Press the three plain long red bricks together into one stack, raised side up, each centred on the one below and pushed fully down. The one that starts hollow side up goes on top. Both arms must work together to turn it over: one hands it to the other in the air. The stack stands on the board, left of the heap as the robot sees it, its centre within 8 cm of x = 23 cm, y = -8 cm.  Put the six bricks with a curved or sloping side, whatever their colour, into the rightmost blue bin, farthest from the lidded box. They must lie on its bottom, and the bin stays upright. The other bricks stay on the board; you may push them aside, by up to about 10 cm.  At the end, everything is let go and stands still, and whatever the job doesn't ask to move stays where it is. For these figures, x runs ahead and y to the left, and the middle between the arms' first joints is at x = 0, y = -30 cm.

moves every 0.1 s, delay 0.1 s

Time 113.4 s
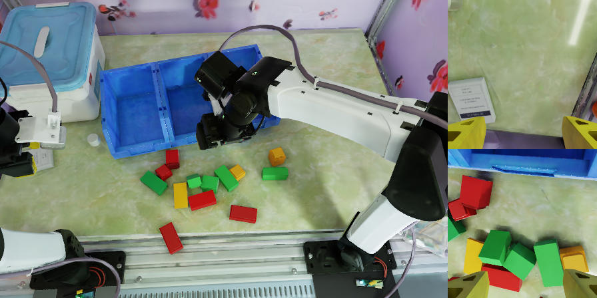C560 R491646335469594514590524536047 L397638323500600499520499402051

R476494484510514496500
R476497485509516494500
R475499486508517492500
R477500486508517491500
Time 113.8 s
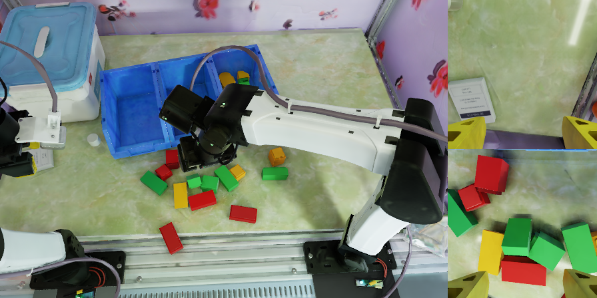C560 R482648325478595522594515531047 L397638323500600499520499402051

R480500485508518490500
R483502485508516490500
R487502487507515492500
R495499494506512495500
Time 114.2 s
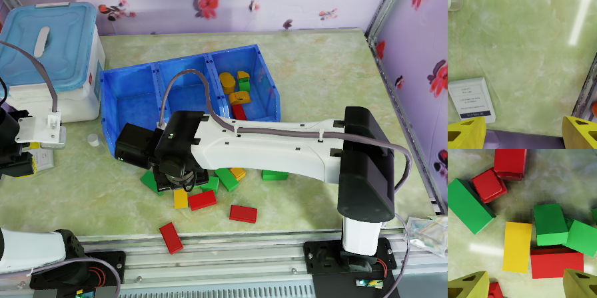C560 R472652317490595528597503522047 L397638323500600499520499402051

R498499498505509497500
R498499501505507499500
R495500501505505500500
R496502501504504501500
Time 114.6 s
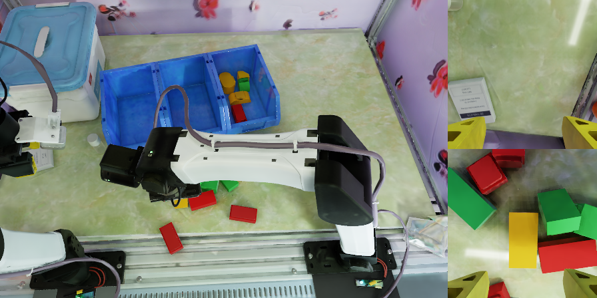C560 R470656313497595530599498516047 L397638323500600499520499402051

R497501504504503502500
R497501507504503502500
R498503507504502502500
R499506507504502502500
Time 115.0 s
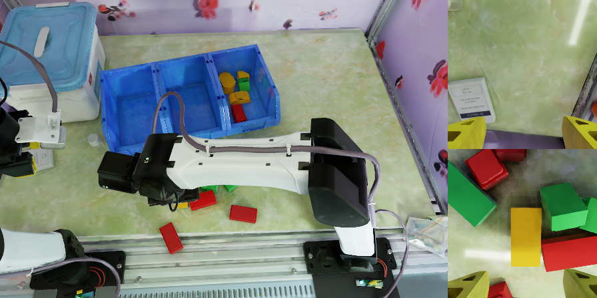C560 R470657312497595531599498515047 L397638323500600499520499402051

R499509507504502501500
R498507507504502501500
R497503507504502502500
R499501507504502502500
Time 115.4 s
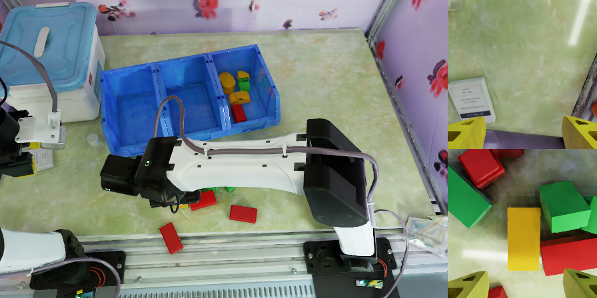C560 R470660312498595531599498515047 L397638323500600499520499402051

R499499507504502502500
R499498507503502501500
R499497507504502502500
R499498506503502502500
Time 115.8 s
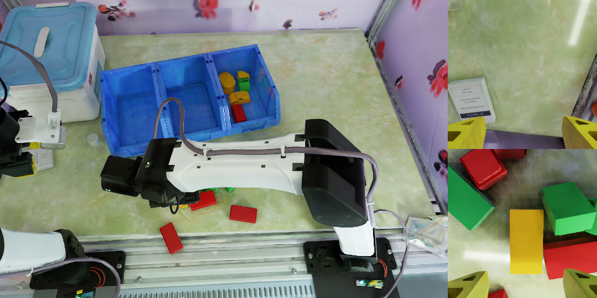C560 R470660313497595532599498515047 L397638323500600499520499402051

R500498505502502501500
R500497503
R500497502
R500498501
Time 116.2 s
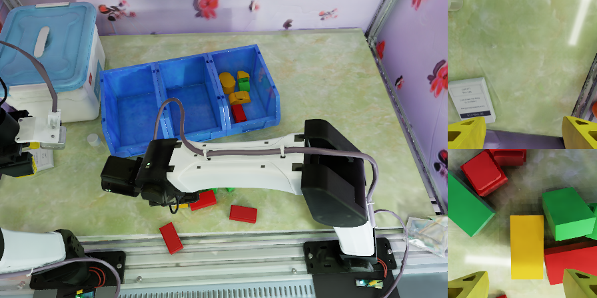C560 R470661313497594534599499514047 L397638323500600499520499402051

R500498500
R500498500
R500498500
R499498500
R499498499
R499498500
R500498500
hold
R499498499
R501504501497500500500
R502511502494500500500
R502518502491501500500
R502524501489501499500
R501527498489499499500
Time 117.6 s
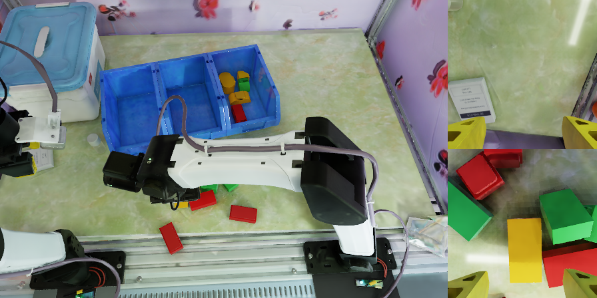C560 R470661315497595531599500511047 L397638323500600499520499402051

R501529495489498498500
R500527496491498498500
R501526498493498498500
R502523502494498498500
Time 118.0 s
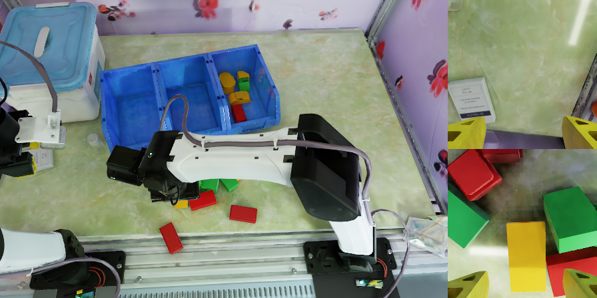C560 R470665315497597525599501510047 L397638323500600499520499402051

R502520505495498498500
R502517504496498498500
R502516504496498498500
R500514503497497499500
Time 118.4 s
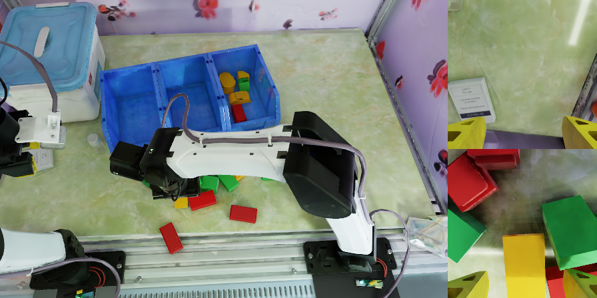C560 R470667318498597523600500510047 L397638323500600499520499402051

R499512504497497499500
R499512505497498499500
R498512507497498499500
R497510505497498500500
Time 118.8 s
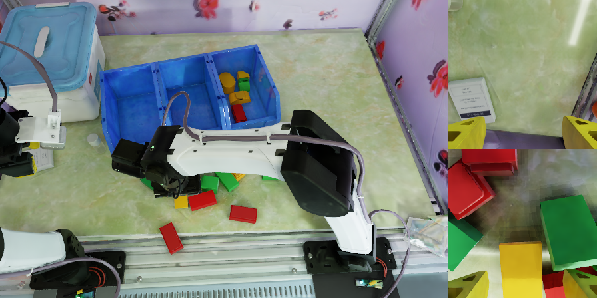C560 R471668319499597523599499510047 L397638323500600499520499402051

R496508503497498501500
R495506500497498501500
R495506499497498501500
R495506499497498501500
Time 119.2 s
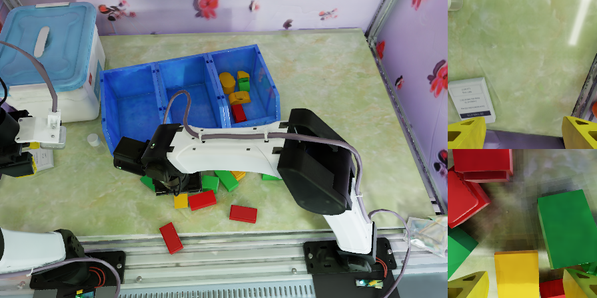C560 R471669320499597523599498510047 L397638323500600499520499402051

R495507499497498501500
R496506500
R497504500
R498502500
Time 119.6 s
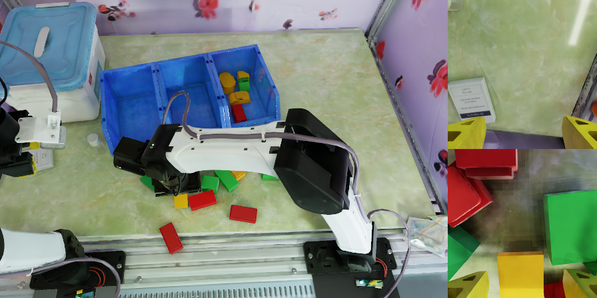C560 R470670320499598521599499512047 L397638323500600499520499402051

hold
hold
hold
hold
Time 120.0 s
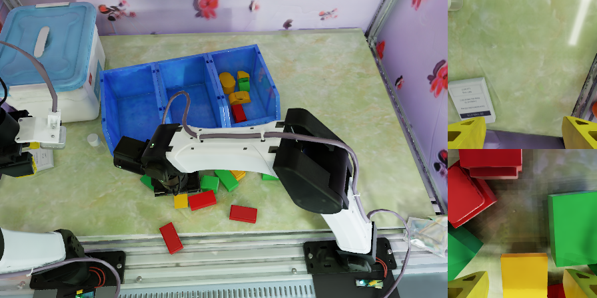C560 R470671320498598520599500512047 L397638323500600499520499402051

hold
R500501497500499499500
R500502494
R500503491501498499500
R500504490501498498500
R501506489501498498500
R502508490501498498500
R503509493
R505509495500499497500
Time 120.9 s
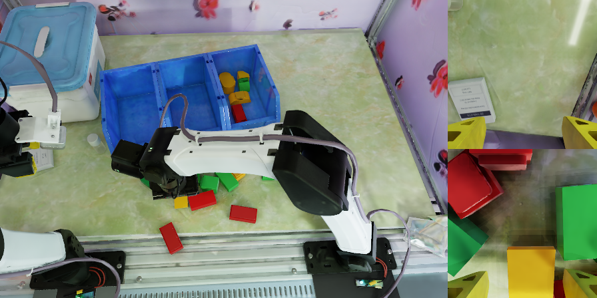C560 R468671318497598520599500514047 L397638323500600499520499402051

R507509495500500496500
R507509494500500496500
R507507495500500497500
R506506495
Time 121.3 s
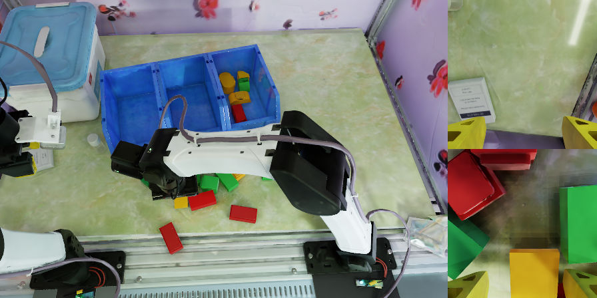C560 R468672319497598520599500514047 L397638323500600499520499402051

R506505495
R505504496
R503502498
R503500500
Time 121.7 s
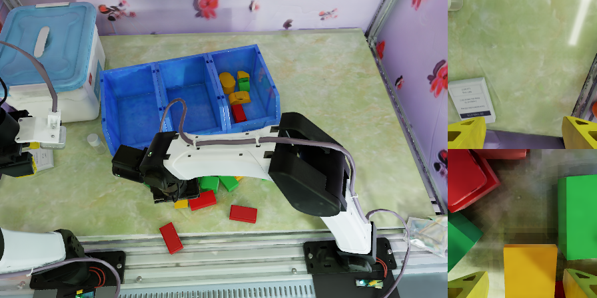C560 R469673317499598520599498515047 L397638323500600499520499402051

R502499501
R501499502
R500499501
R500499501
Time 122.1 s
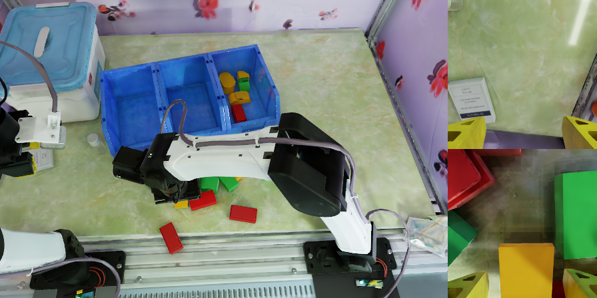C560 R470673317499598520599498514047 L397638323500600499520499402051

hold
hold
R500499500500499500460
R500499500500499500460
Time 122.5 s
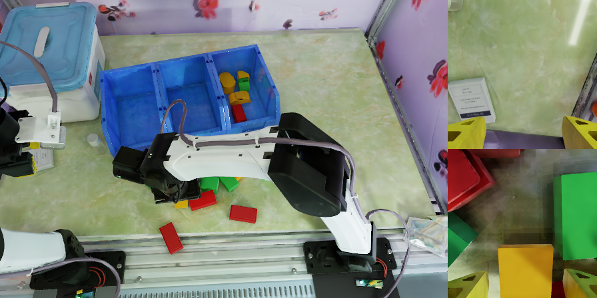C560 R470673317500598520599498514039 L397638323500600499520499402051

R500499500500499500471
R500499500500499500472
R500499500500499500473
R500499500500500500473
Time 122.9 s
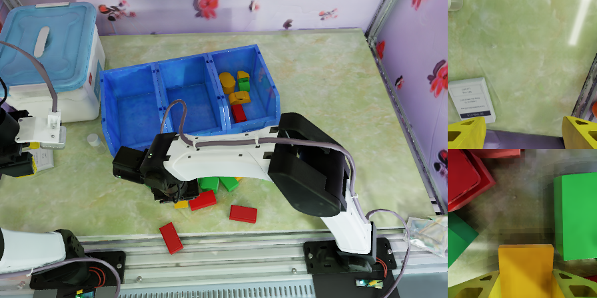C560 R470673317500598520599497514029 L397638323500600499520499402051

R500491500
R500484500
R500470500
R500456500
R504441507
R513432511
R525436518
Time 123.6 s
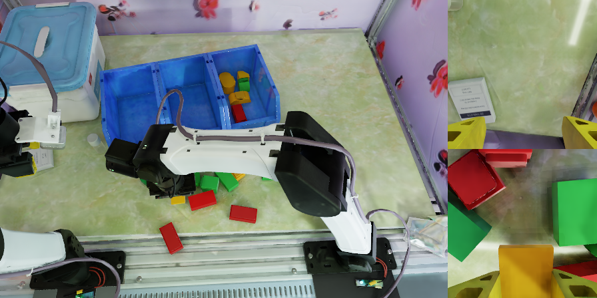C560 R469663318499598520599498515029 L397638323500600499520499402051

R533441524500499500490
R538453529
R537460529499497499490
R533465528499496499490
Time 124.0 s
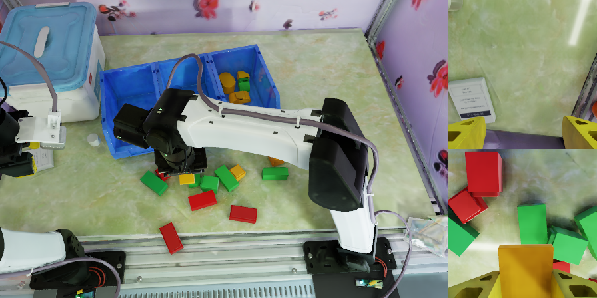C560 R476652326500598521599497513029 L397638323500600499520499402051

R531466527499495500490
R529467528499495501490
R529467529499495501490
R529469529499495501490
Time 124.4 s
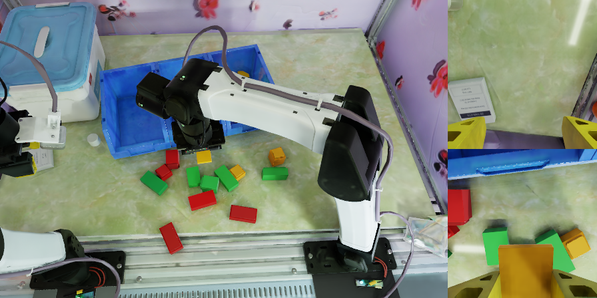C560 R486647336503598521599493515029 L397638323500600499520499402051

R528471529499495501490
R528474529499495501490
R527475530500495501490
R526479530500495500490
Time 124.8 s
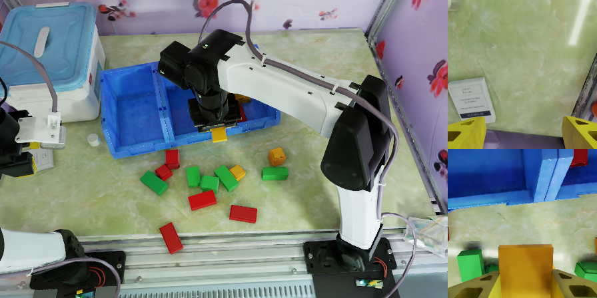C560 R495643348505598521598491516028 L397638323500600499520499402051

R525483529500495499490
R524489530499495498490
R524495531499495496490
R523502533499496495490
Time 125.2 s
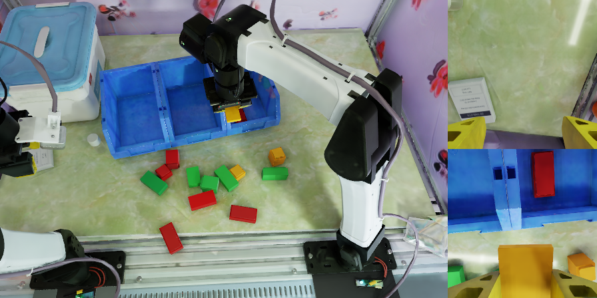C560 R502639358505597523598491518028 L397638323500600499520499402051

R523506533499496494490
R521506533499496494490
R520505532500496494490
R515503523500497495490
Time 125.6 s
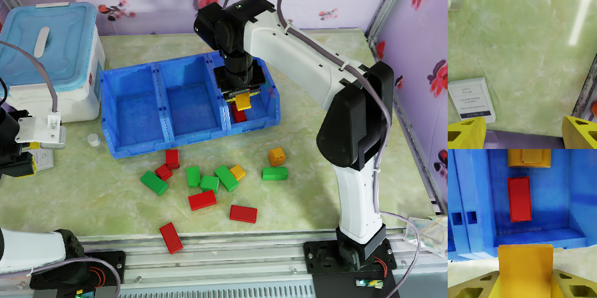C560 R509642370510597523597485521028 L397638323500600499520499402051

R513504519500497496490
R511503518500498496490
R511504519501499497490
R510505518
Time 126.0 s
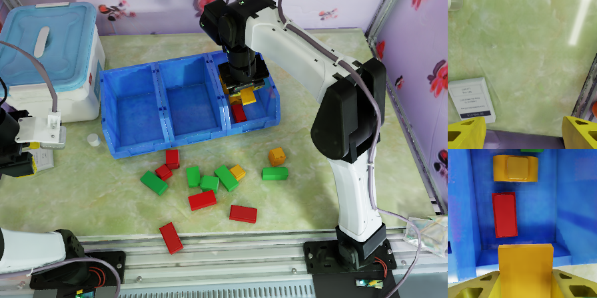C560 R511644374513596523596482523028 L397638323500600499520499402051

R509505516
R507504515
R505504516
R504505515
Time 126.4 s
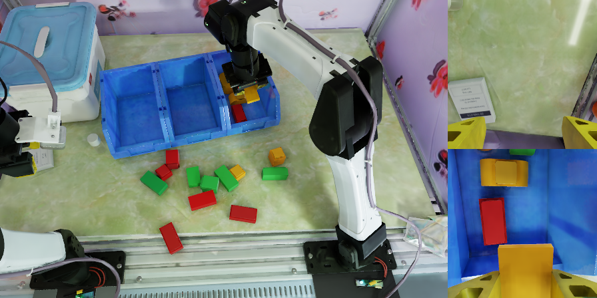C560 R514646376515596522595480523028 L397638323500600499520499402051

R503506514
R502506514
R501505512
R502505510
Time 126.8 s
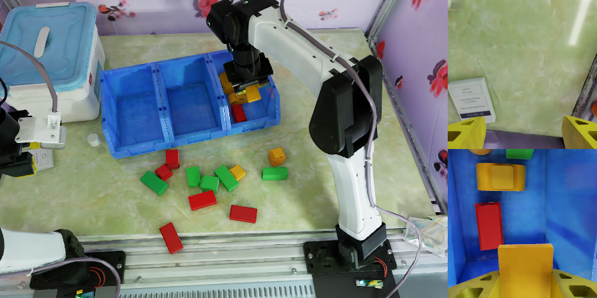C560 R515646378515596523595480523028 L397638323500600499520499402051

R502505509
R502506508
R502505508
R502505508
R502505507
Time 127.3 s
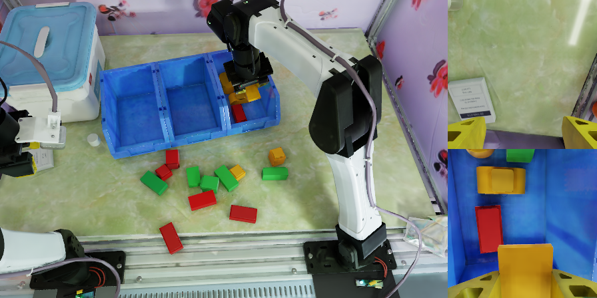C560 R515647379515596523595480523028 L397638323500600499520499402051

R500502505
R499498503
R498497501
R498497501
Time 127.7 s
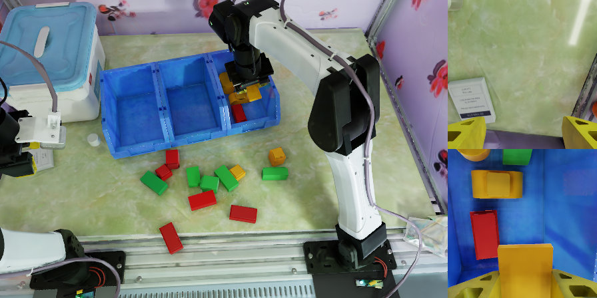C560 R515648380515596523595479523028 L397638323500600499520499402051

R498497501
R498497501
R499498500
R499499500
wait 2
R501508500500499499490
R502516501
R505528502
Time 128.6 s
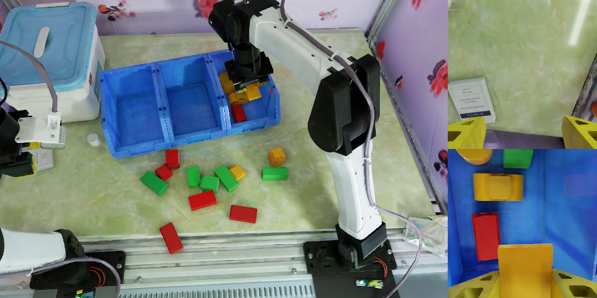C560 R515649381514596524595480523028 L397638323500600499520499402051

R508537501
R508537502
R506531504
R503520505
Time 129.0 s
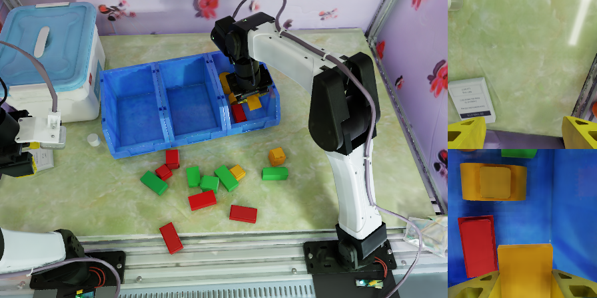C560 R517661380516596522595479524028 L397638323500600499520499402051

R502516504
R503516503
R505518500
R506517498
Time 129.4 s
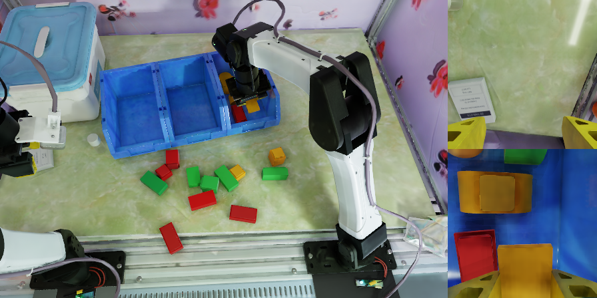C560 R516664382515596524595480524028 L397638323500600499520499402051

R506516498
R506516498
R506514497
R506515497
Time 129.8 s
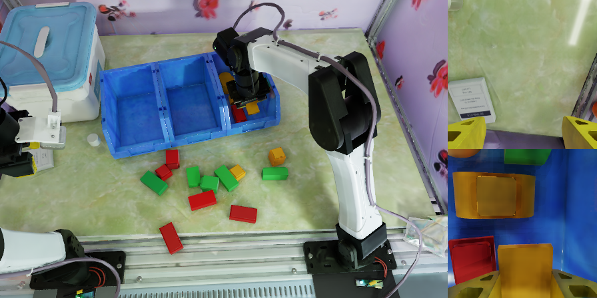C560 R516667383514596525595480524028 L397638323500600499520499402051

R506516496
R506515496498501498490
R507514495497501498490
R507512495497501498490
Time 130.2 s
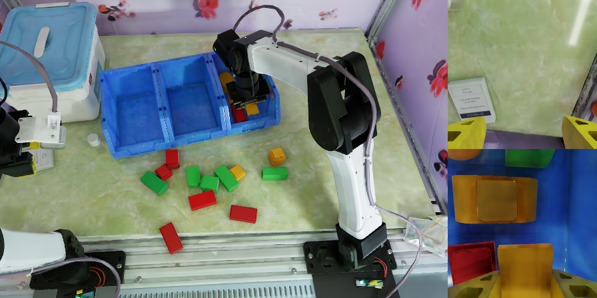C560 R516668383514596526595480523028 L397638323500600499520499402051

R507511495497501498490
R507510495498500498490
R506510494498500498490
R506508495
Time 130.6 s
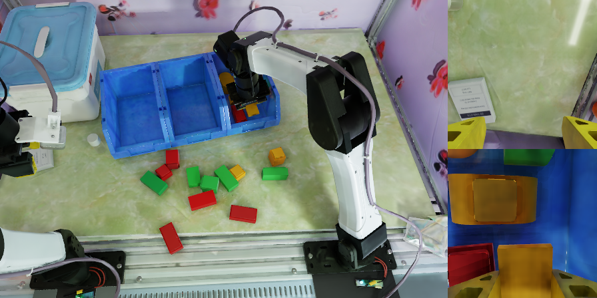C560 R517670382515596524595480524029 L397638323500600499520499402051

R504504498
hold
hold
hold
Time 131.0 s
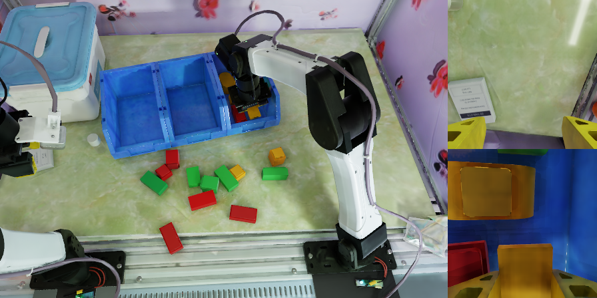C560 R518671382515596524595479524029 L397638323500600499520499402051

hold
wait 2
R500499499500500500514
R500499499500500500511
R500499499500500500509
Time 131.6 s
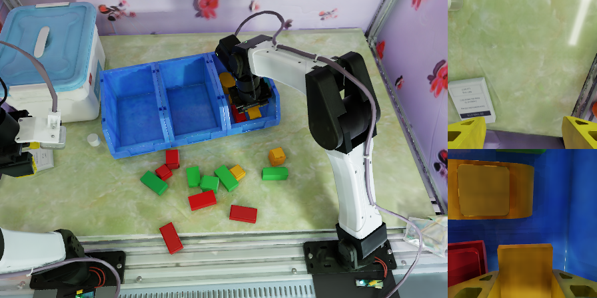C560 R518671382516596524595478524034 L397638323500600499520499402051

R498500499
R498500499
R498500499
R496492498
R495485497
R494474497
R494462498
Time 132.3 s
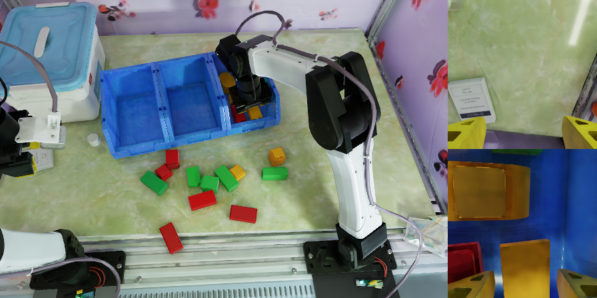C560 R518670382517596524595478523039 L397638323500600499520499402051

R493452496
R494447492
R494442478499498501500
R494437466499497502500
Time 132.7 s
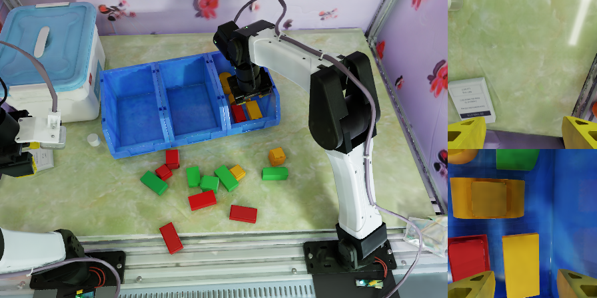C560 R517662383516596525595478524039 L397638323500600499520499402051

R495439457499492504500
R495441455500489507500
R497454453500486508500
R499468451498484506500
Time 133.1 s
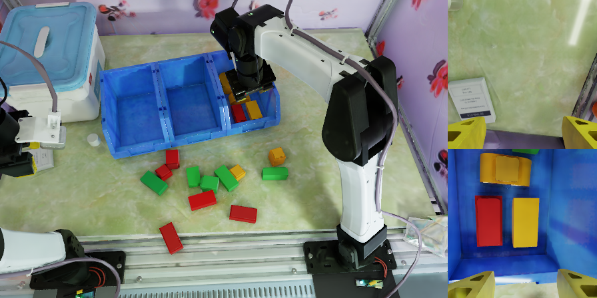C560 R516647373511596526593481531039 L397638323500600499520499402051

R497480451497482506500
R493483454498481507500
R492485454499481508500
R490484456501480509500
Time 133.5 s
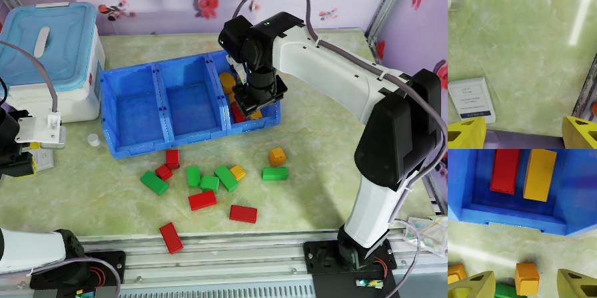C560 R518643356505597522586485548039 L397638323500600499520499402051

R488486457502480510500
R487488458502479510500
R487492458501479510505
R488495459501479510505
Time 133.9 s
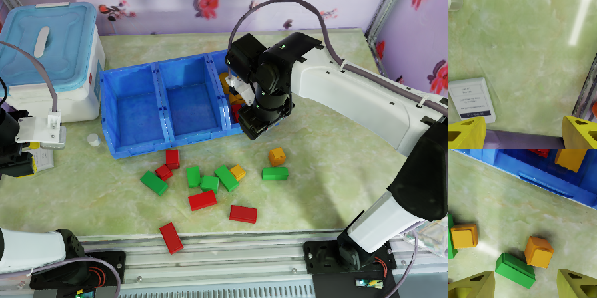C560 R518643342497598521576489564041 L397638323500600499520499402051

R488498458501478510507
R488499459501478511505
R487501460502477511507
R487502460502477511505
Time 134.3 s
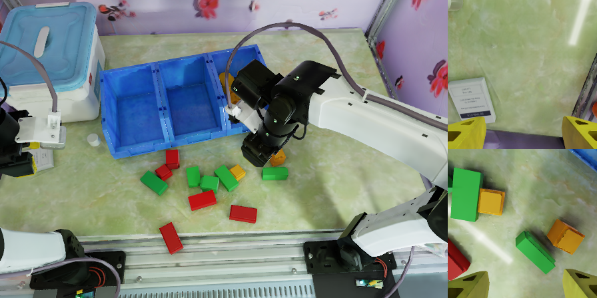C560 R518646330490598517564493577048 L397638323500600499520499402051

R486505461501477511506
R486506462501477511500
R486509463501476511500
R486510463501476511500
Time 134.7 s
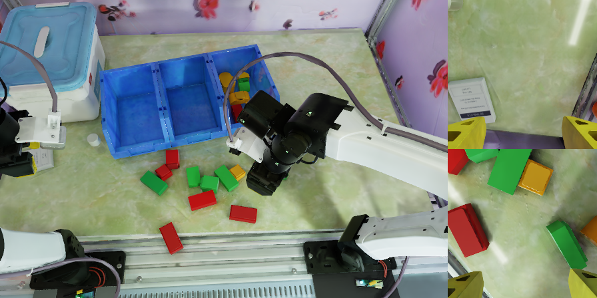C560 R518651317483598513546496589055 L397638323500600499520499402051

R486511466501476511500
R485511470500478510500
R486505480500483510500
R485504485501488509500
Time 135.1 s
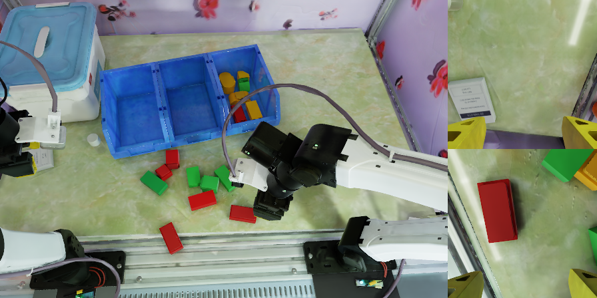C560 R518658307478597507525499597055 L397638323500600499520499402051

R486503488501492509500
R487504488501494509500
R488503492500496508500
R487501495500497508500
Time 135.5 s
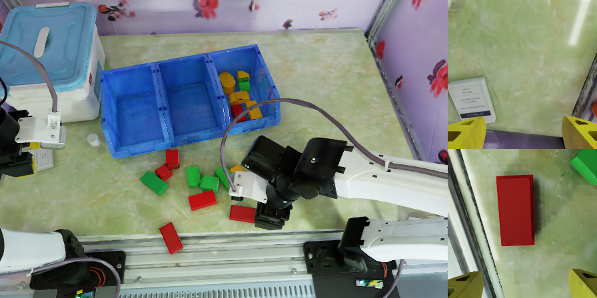C560 R518663303476597506518499598055 L397638323500600499520499402051

R487500497500498508500
R488501497500498507500
R489502496500498506500
R489502496500498506500
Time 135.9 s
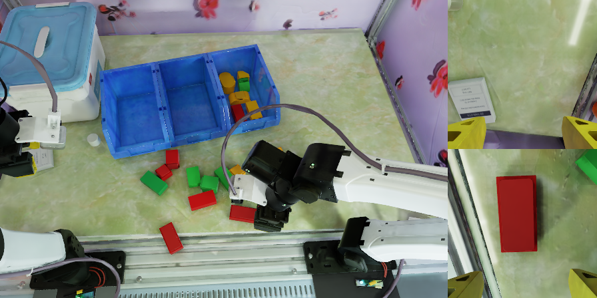C560 R517665303474596506518498598055 L397638323500600499520499402051

R489501497499498506500
R490499498499499506500
R490497498499499505500
R491496497499499505500
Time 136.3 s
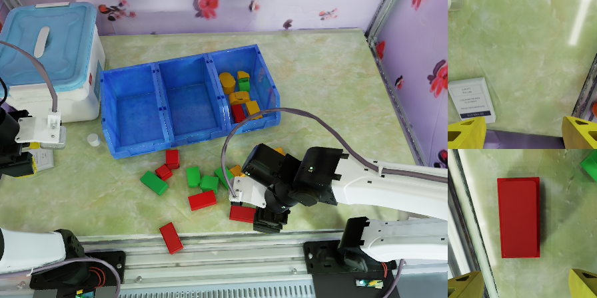C560 R517667303473596507517498599055 L397638323500600499520499402051

R491496497499499505500
R492496497499499505500
R492496497499499504500
R493496497499499504500
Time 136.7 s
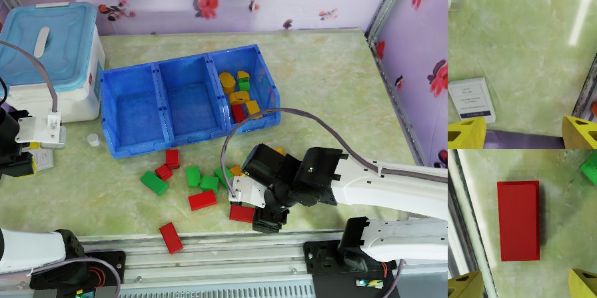C560 R516667303472596507517498599055 L397638323500600499520499402051

R495496497499499503500
R496497498
R498497499
R498497500
